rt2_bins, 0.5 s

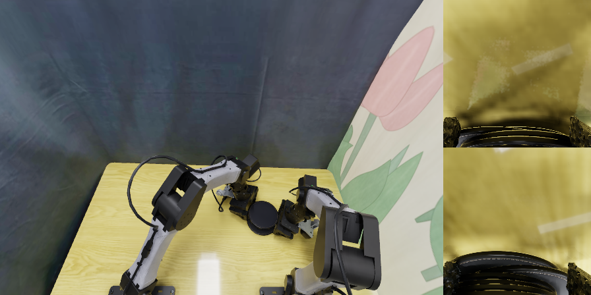R 239 -224 18, 12 32 -94, -93 37 1, 80. L 296 -117 14, -17 -32 -93, 89 -46 0, 80. Camera -116 -5 816, 68 -1 -74, 0 -100 1

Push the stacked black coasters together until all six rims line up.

0 129 126 128 128 128 128 99 130 125 128 128 128 127 99
